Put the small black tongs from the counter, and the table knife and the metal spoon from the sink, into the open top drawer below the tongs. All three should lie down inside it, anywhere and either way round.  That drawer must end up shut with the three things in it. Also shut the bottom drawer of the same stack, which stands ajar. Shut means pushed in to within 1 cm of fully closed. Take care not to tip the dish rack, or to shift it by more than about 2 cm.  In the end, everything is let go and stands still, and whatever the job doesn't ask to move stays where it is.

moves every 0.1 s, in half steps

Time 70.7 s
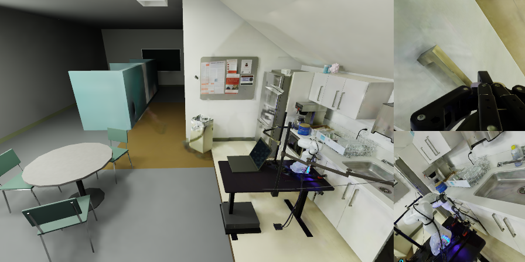C524 R907945809548586516426530560000e875779780

R463496497502500506499
R463496497502500506499
R463496497502500506499
R466496498502500506499
R476494500
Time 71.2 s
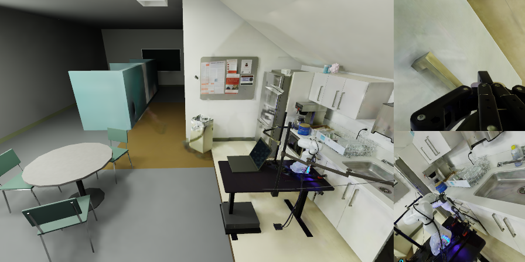C524 R903946809546587517425528560000e874779780

R490492501
R500492500
R504494499
R504496499
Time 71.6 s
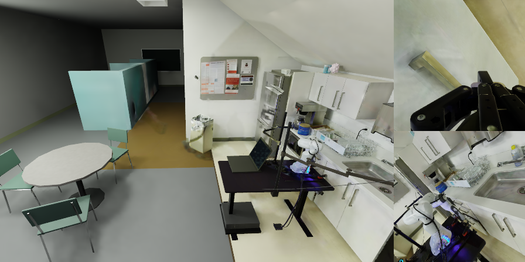C524 R902945809546587517425527560000e874778781

R503500497
R503502497
R502504496
R503504497
R503504497
R503504497
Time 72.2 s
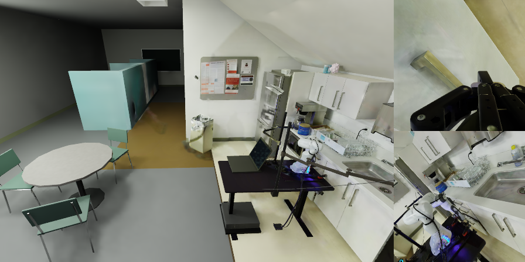C524 R902944809546587517425527560000e874777781

hold
hold
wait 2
R510504502504502499499
R521504503506504498499
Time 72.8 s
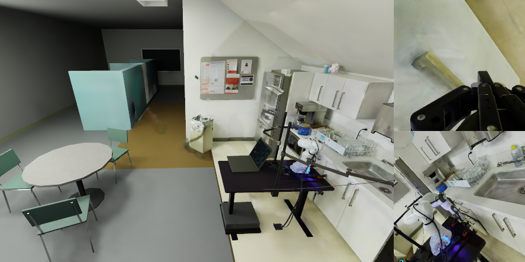C524 R903944809546587518425527560000e875777781

R540504503511510498499
R555506505516514497499
R562506507519516497499
R560508508519516497499
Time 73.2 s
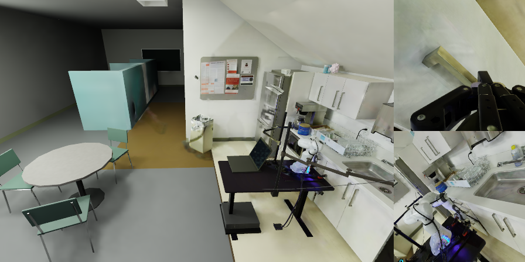C524 R909944809547586520428524566000e877778778

R558510508514514495499
R563508509510510494499e522524465
R560506508508506493499e521524469
R555506508506504495499
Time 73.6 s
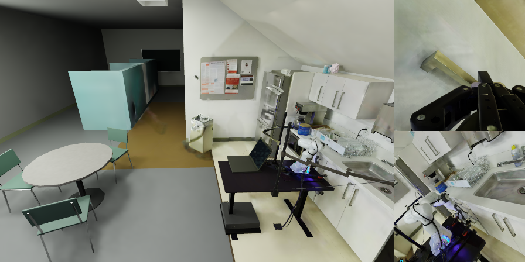C524 R914944809549585522431521569000e880779775

R543506507
R531506508
R519506507
R514506507
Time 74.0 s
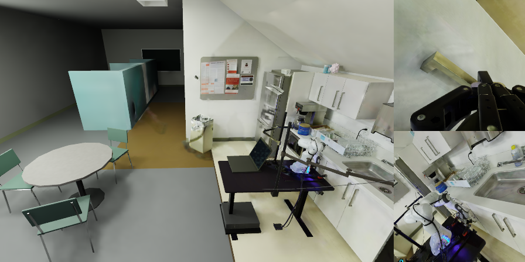C524 R917944809550584523432521571000e881780773

R511504506
R511504506
R511504506
R510502505
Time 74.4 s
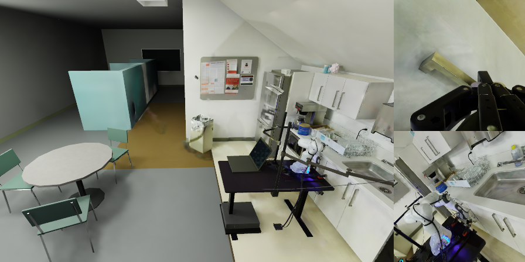C524 R918945809550584523432521570000e881781773

R510500505
R508500503
R507498502
R508498501
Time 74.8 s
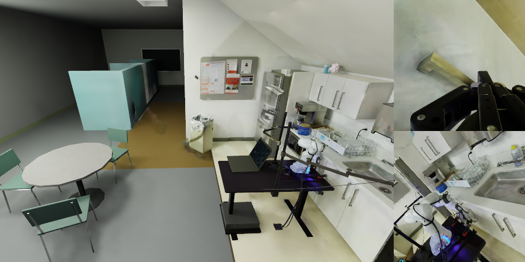C524 R918945810550584523432521570000e881782773

R508496501
R508496501
R508496501
R508496501
R508496501
R508496501
R508496501
R494494502496498501499
R481492503491494502499
R455480515483486504514
R429470528476480505513
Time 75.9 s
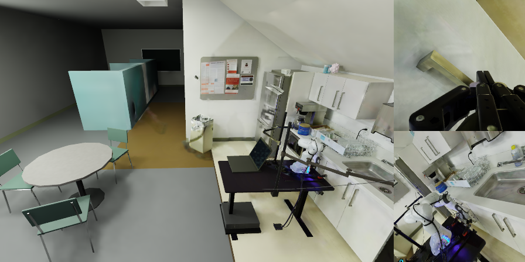C524 R917945811549584521430525567008e880781774

R422454547481482506540
R422442560490484506540
R437446544494488505540
R450454522495492507540
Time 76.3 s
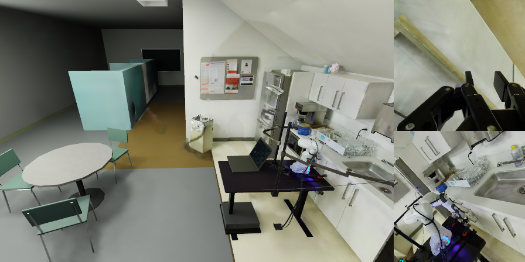C524 R911940822548585523425527560037e876777779

R460468497494496508540
R464480481492500507540
R465486475492500507536
R465490475492500507527
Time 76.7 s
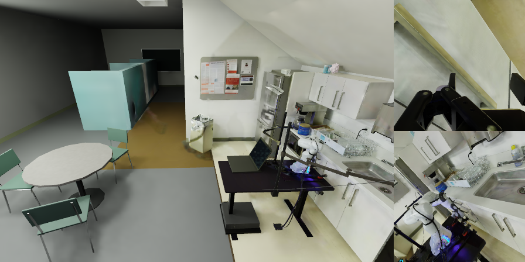C524 R910938823548585523424526559075e876775781

R466488476492500507517
R469488479494500505508
R470488481494500505500
R474492483495500504500
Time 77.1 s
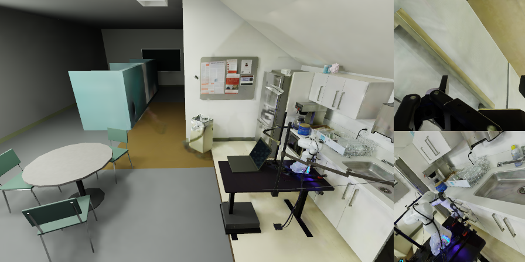C524 R908937822546586521424526559088e876773781

R480496486
R488500489
R495504494
R502504499
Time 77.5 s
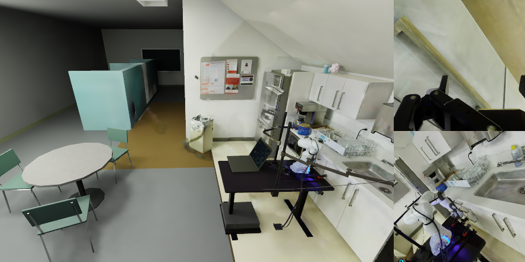C524 R906936820545587520423527558088e875771783

R504504502
R503504503
R501504504
R501504504
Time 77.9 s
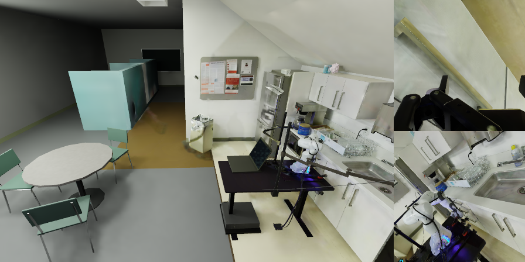C524 R906936820545587520424526559088e875771783

R501504504
R501504504
R501504504
R501504504
R500504503
R498504501
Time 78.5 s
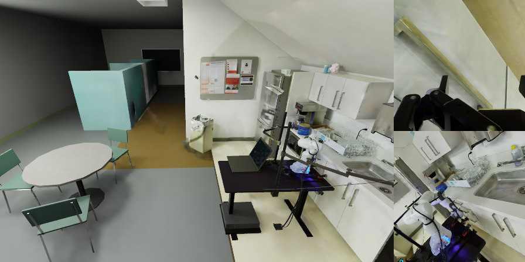C524 R906936821546587520424526559088e875771783

R498506501
R498506501
R498504501
hold
hold
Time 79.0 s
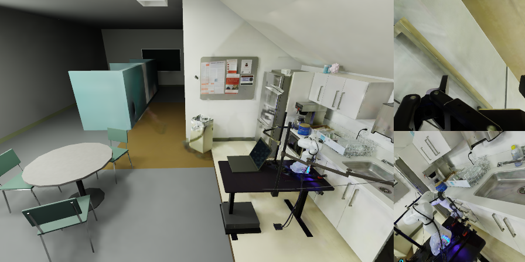C524 R906936820546587520424526559088e875772782

hold
hold
hold
hold
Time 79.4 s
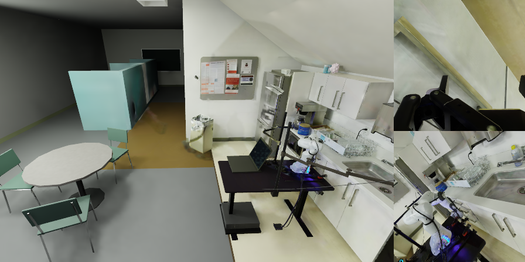C524 R906936821546587520424526559088e875772782

hold
hold
hold
hold
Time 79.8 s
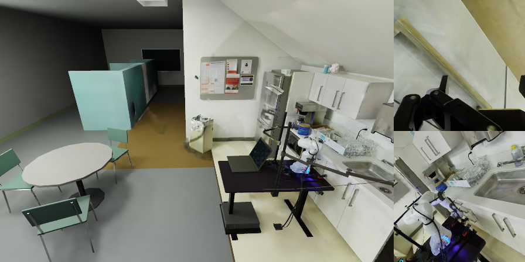C524 R906936821546587520424526559088e875772782

hold
hold
hold
hold
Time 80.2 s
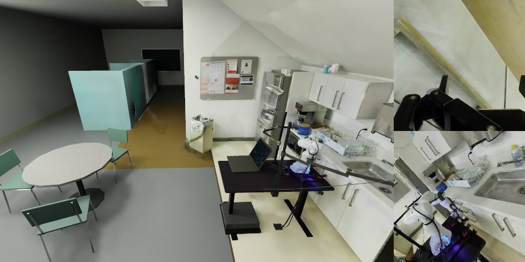C524 R906936821545587521424526559088e875772782

done
